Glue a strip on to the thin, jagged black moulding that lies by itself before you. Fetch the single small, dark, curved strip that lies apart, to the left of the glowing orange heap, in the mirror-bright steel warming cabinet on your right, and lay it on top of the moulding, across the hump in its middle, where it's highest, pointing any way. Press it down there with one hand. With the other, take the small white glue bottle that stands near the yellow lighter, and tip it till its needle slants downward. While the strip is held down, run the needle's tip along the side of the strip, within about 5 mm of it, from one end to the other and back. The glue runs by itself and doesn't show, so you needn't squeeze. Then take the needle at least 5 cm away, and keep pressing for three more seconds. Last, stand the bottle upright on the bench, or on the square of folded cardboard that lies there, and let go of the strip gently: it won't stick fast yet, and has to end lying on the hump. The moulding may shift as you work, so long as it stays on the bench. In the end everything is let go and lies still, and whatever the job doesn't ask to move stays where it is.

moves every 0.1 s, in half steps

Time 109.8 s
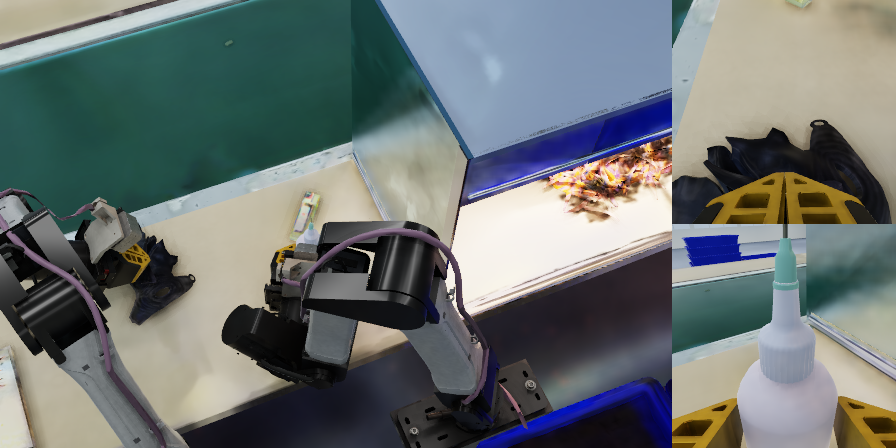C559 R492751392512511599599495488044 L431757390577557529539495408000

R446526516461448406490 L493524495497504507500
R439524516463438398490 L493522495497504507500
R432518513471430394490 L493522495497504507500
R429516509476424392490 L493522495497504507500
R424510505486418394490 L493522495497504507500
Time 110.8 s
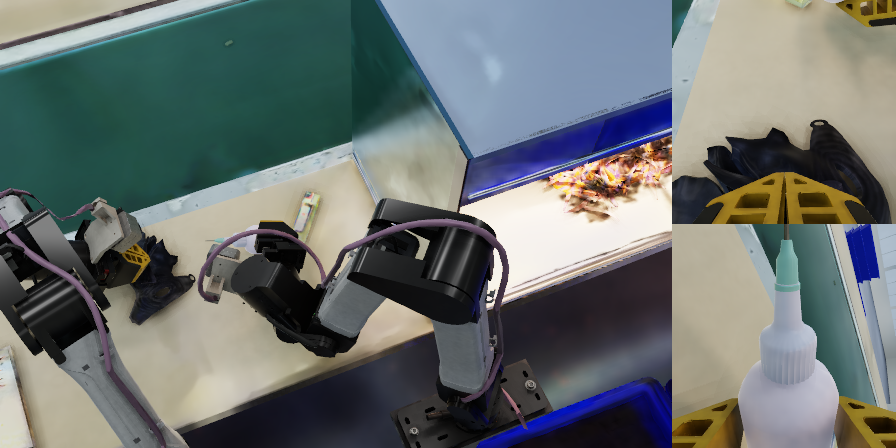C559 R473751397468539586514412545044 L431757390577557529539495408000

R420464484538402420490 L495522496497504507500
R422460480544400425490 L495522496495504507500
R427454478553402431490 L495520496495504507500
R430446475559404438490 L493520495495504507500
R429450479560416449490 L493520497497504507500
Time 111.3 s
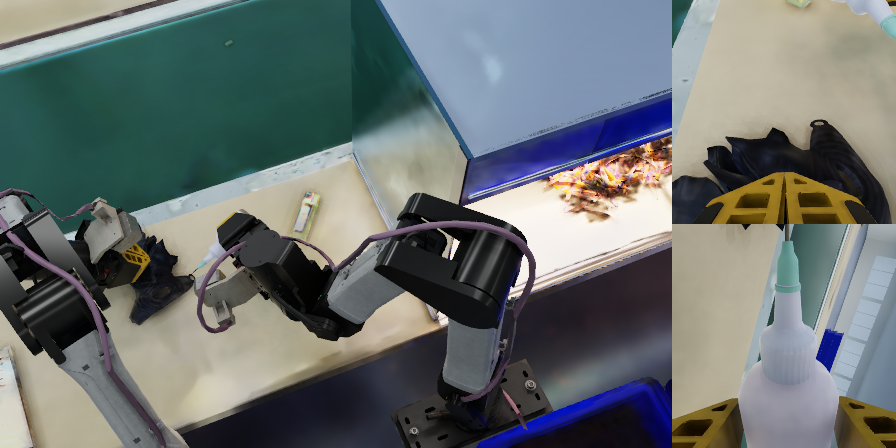C559 R463744395444540573455412514044 L431757390577557529539495408000

R425454482559426462490 L493520497497504507500
R420482490545444475490 L494520498495504507500
R416508499534460486490 L494520498497504507500
R422532504518474492490 L494520498495504507500
R433540500510482498490 L493520497497504507500
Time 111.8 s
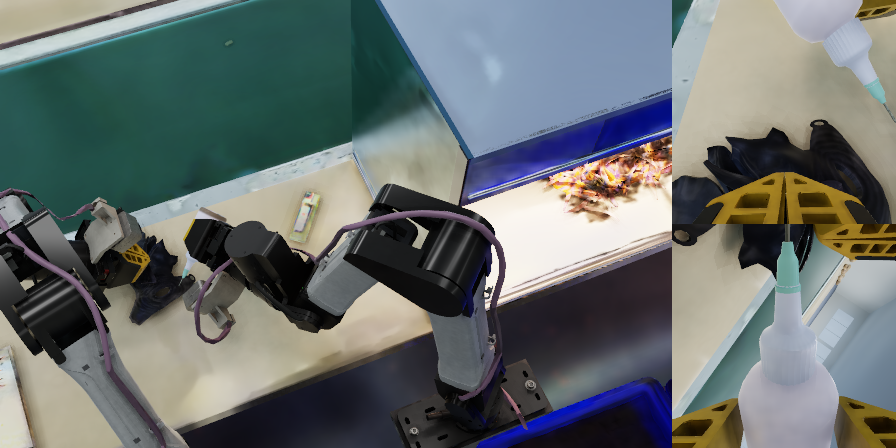C559 R452746396435538566440422485044 L431757390577557529539495408000

R449520498505486504490 L493520497497504507500
R458506496503488508490 L493520497497504507500
R468496493503488508490 L493520497497504507500
R475496492503488508490 L494518498495504507500
R478498491502490505490 L494518498495504507500
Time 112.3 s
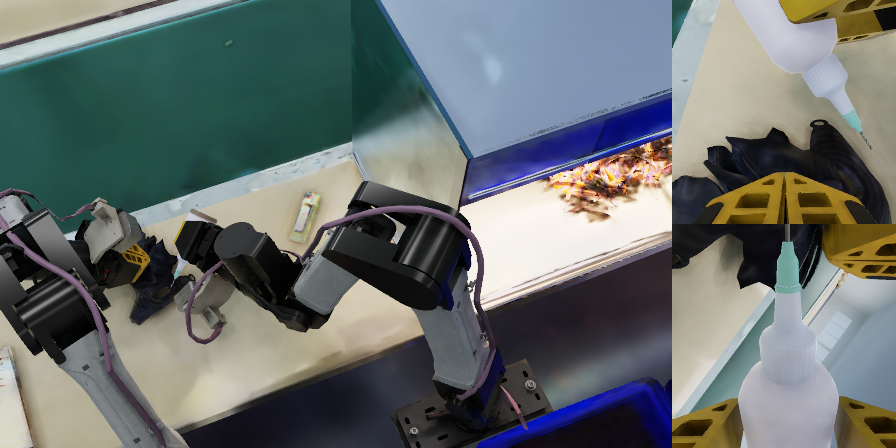C559 R449748397434537566440422484044 L431757390577557529539495408000

R479500489502490505490 L494518498497504507500
R479502489502490505490 L493518497497502507500
R480502490502488505490 L493518497497502507500
R483500493500490504490 L493518497497504507500
R487496495500492504490 L494518498497504507500
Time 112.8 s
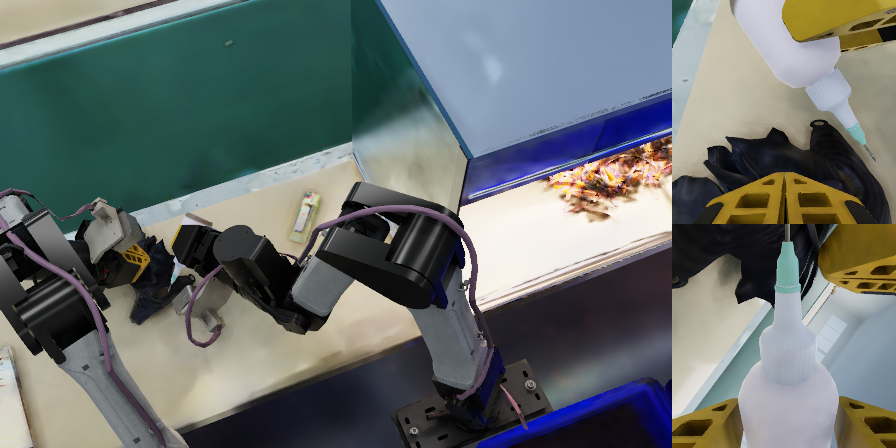C559 R447749396432536564441421482044 L431757390577557529539495408000

R492494499 L494518498497504507500
R496498500 L494518498497504507500
L493518497497504507500
L493518497497504507500
L494518498497504507500
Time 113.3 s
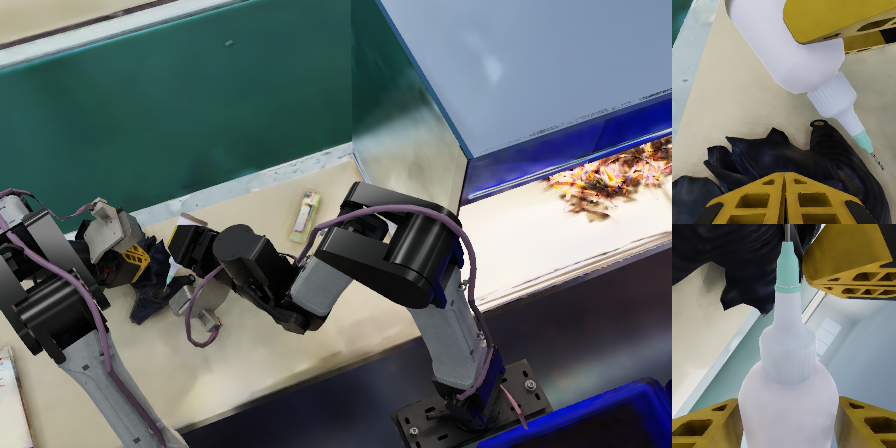C559 R445748396430535562443420480044 L431757390577557529539495408000

L494518498497504507500
L494518498497504507500
R501502507501504498490 L493518497497502507500
R502504512 L493518497497504507500
R501506518501506498490 L493518497497504507500
R502510520499506497490 L494518498497504507500
R506506518 L494518498497504507500
R507504514 L494518498497504507500
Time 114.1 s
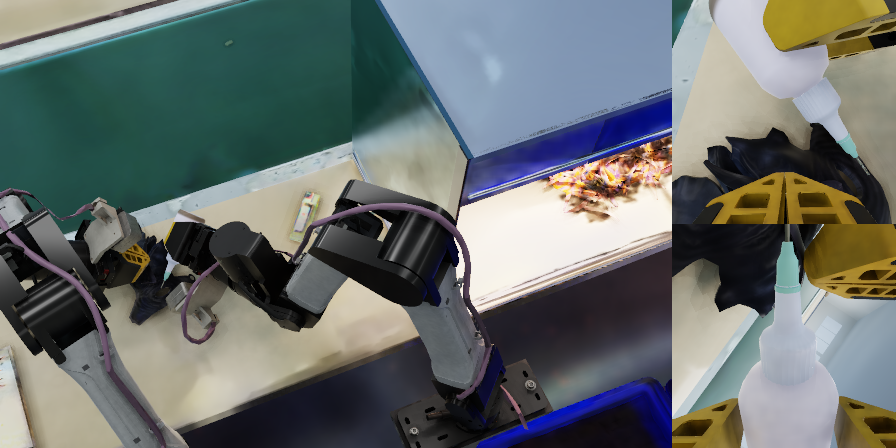C559 R444748397430535563443420481044 L431757390577557529539495408000

R508504508 L494518498497504507500
R508504508 L494518498497504507500
R508504508 L493518497497502507500
R508504508 L493518497497502507500
R507504505 L493516497497502507500
R505504504 L494516498497504507500
R504502502 L494516498497504507500
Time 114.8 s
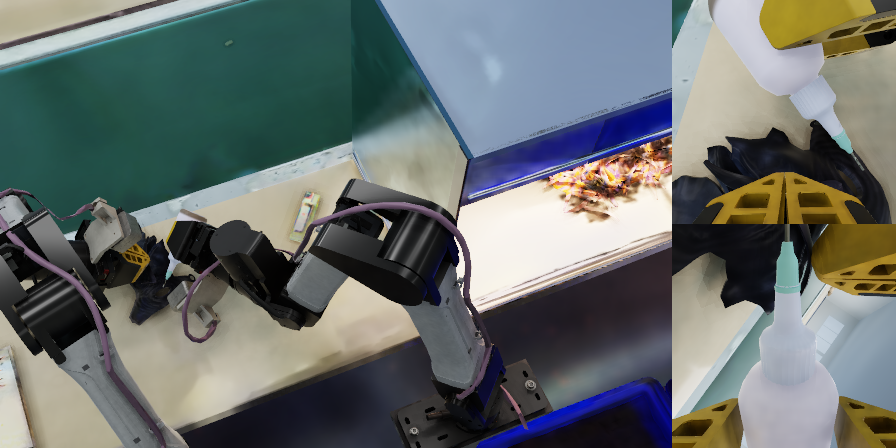C559 R445749398431536563442421481044 L431757390577557529539495408000

L494516498497504507500
L494516498497504507500
L494516498497504507500
L493516497497502507500
R496498505 L493516497497502507500
R491500507 L493516497497502507500
R488500508501500503490 L494516498497504507500
R489504506 L494516498497504507500
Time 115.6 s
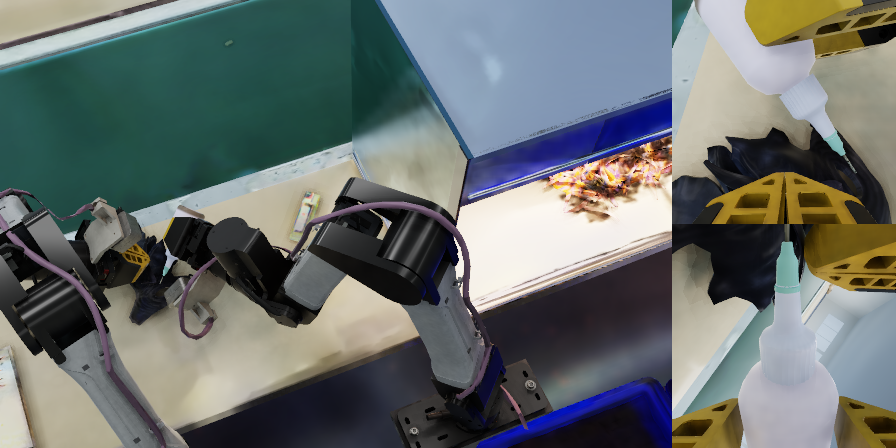C559 R444748399431535564442420481044 L431757390577557529539495408000

R492508503 L494516498497504507500
R495504502 L494516498497504507500
R496502500 L494516498497504507500
L493516497497502507500
L493516497497502507500
L493516497497502507500
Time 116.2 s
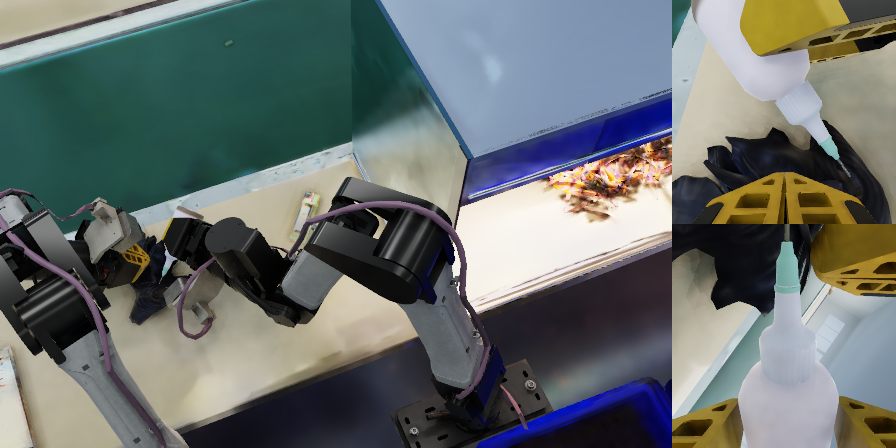C559 R444749399432536564442421482044 L431757390577557529539495408000

L494516498497504507500
L494516498497504507500
R498494506501502503490 L494516498497504507500
R497492512 L494516498497504507500
R497492518502504505490 L494516498497504507500
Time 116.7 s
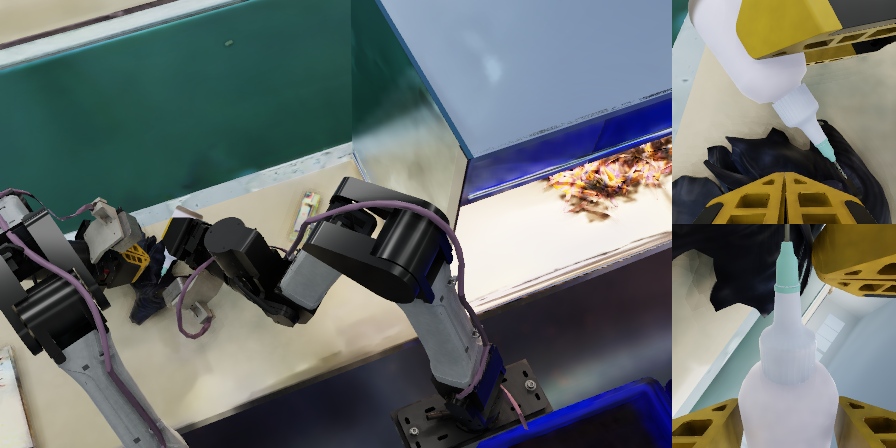C559 R443749400432535564442420482044 L431757390577557529539495408000

R498494521 L494516498497502507500
R497496518 L493516497497502507500
R495494517501502503490 L493516497497502507500
R491492516 L494516498497504507500
R491496516501502503490 L494516498497504507500
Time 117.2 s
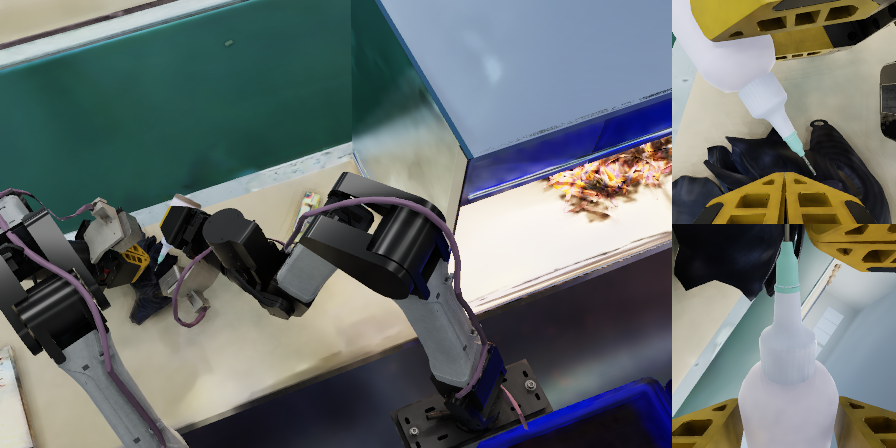C559 R442748404432532566444419482044 L431757390577557529539495408000

R494498515 L494516498497504507500
R494500515499502502490 L493516497497502507500
R496498516501502503490 L493516497497502507500
R495498517 L493516497497502507500
R497500518499504502490 L494516498497504507500
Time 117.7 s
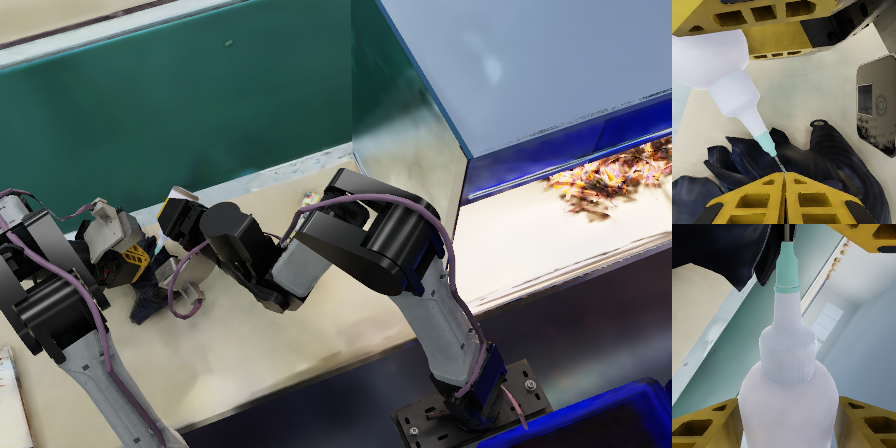C559 R441747408433531568444419483044 L431757390577557529539495408000

R497498518 L494516498497504507500
R495496517501502503490 L494516498497504507500
R498500516 L494516498497502507500
R499504517500504500490 L494516498497504507500
R499502517 L494516498497502507500
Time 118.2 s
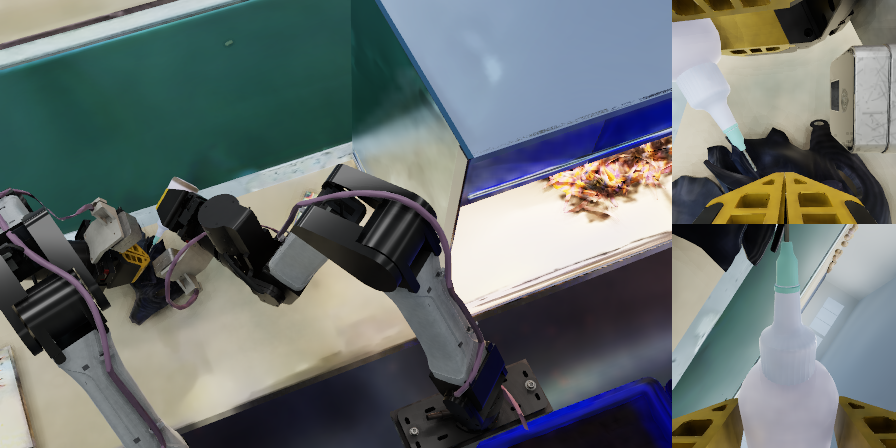C559 R440747411434530569445418483044 L431757390577557529539495408000

R499500519 L493516497497502507500
R500502520500504500490 L493516497497502507500
R502506520 L494516498497504507500
R501508518498504499490 L494516498497504507500
R503508519 L494516498497504507500
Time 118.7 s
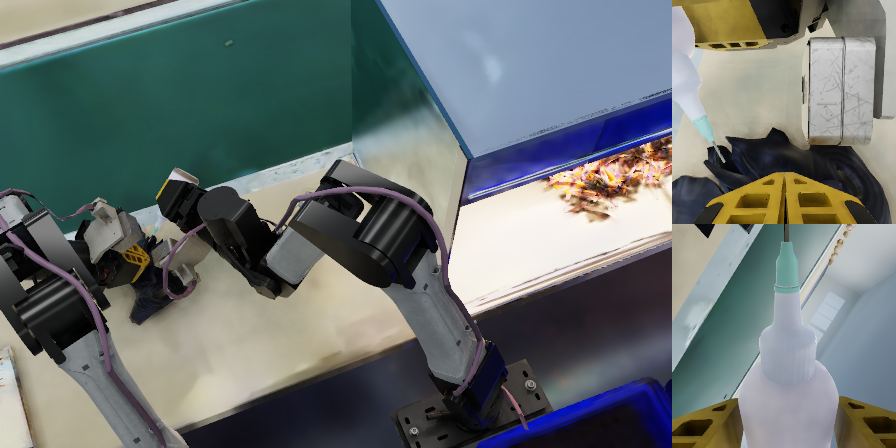C559 R440747415436529571446418484044 L431757390577557529539495408000

R503508519500504500490 L494516498497502507500
R503508519 L494516498497502507500
R501506518 L493516497497502507500
R499502513 L493516497497502507500
R499498508 L494516498497504507500
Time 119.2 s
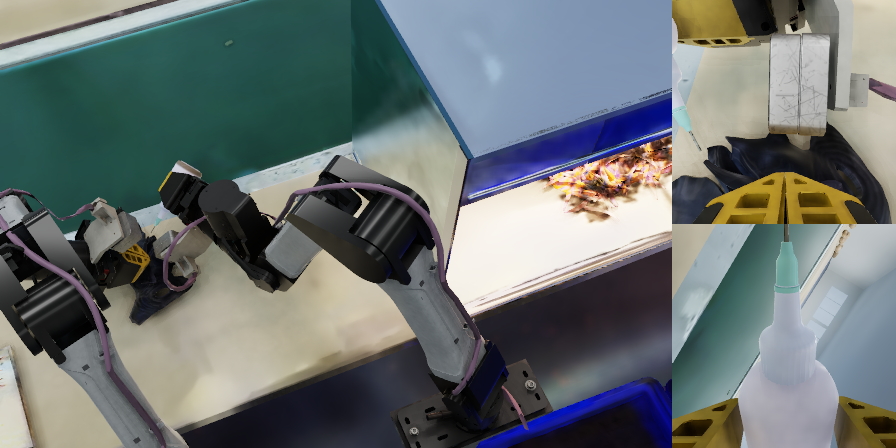C559 R441747419438528573445417485044 L431757390577557529539495408000

R497502501 L494516498497504507500
R499504497 L494516498497504507500
R499504497 L493516497497502507500
R499504497 L494516498497504507500
R499504497 L494516498497504507500
L494516498497504507500
L493516497497502507500
L493516497497502507500
R499502491 L493516497497502507500
R500500485 L494516498497504507500
R500500485 L494516498497504507500
R503500488 L494516498497504507500
R504502491 L494516498497504507500
R504502491 L494516498497502507500
R504502491 L493516497497502507500
R504502491 L493516497497502507500
R501498492 L494516498497504507500
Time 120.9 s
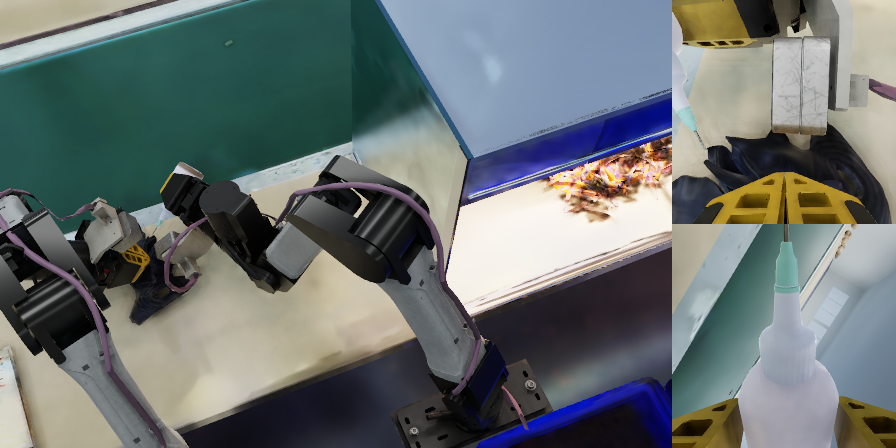C559 R441748418438529573445418486044 L431757390577557529539495408000

R500494494 L494516498497504507500
R497492492 L494516498497504507500
R493492486500498500490 L493516497497502507500
R493490480500496500490 L493516497497502507500
R495490476500494500490 L494516498497504507500
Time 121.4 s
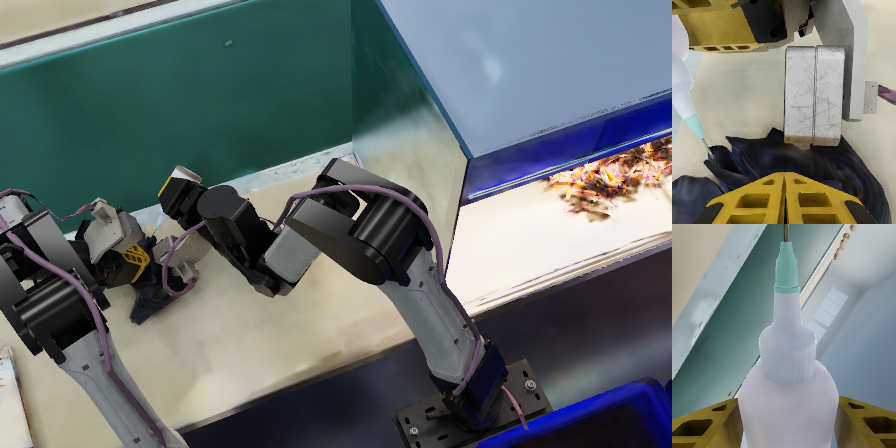C559 R441748416437529572445418485043 L431757390577557529539495408000

R498490473 L494516498497504507500
R497488475500494500490 L494516498497504507500
R499486476 L493516497497502507500
R500484478500494500490 L493516497497502507500
R499486476498494499490 L494516498497502507500
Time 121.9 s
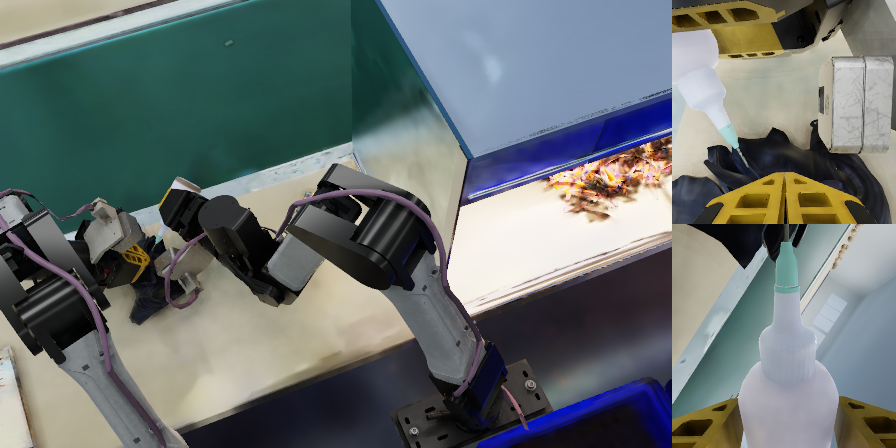C559 R441749412436530570444419484043 L431757390577557529539495408000

R497488475498494499490 L494514498497502507500
R499488476498494499490 L494514498497502507500
R501490477 L493514497497502507500
R503490477498494499490 L493514497497502507500
R504490480 L493514497497502507500
